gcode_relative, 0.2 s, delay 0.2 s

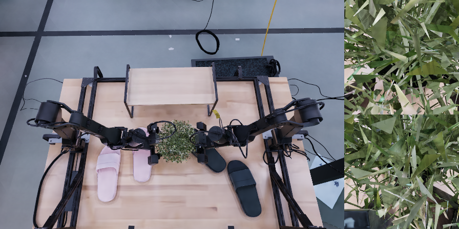R -15 -49 81, 2 86 -52, 100 -2 0, 28. L -17 37 88, 6 -87 -49, -100 -6 -1, 69. Camera -293 3 1050, 40 1 -92, 0 -100 -2

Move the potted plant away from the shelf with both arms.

T1 G91 G1 X-11.3 Y-0.2 Z-0.5 A0.0 B-0.2 C0.0 S26.0
T2 G91 G1 X-11.1 Y0.4 Z-0.3 A0.0 B0.0 C0.0 S62.5
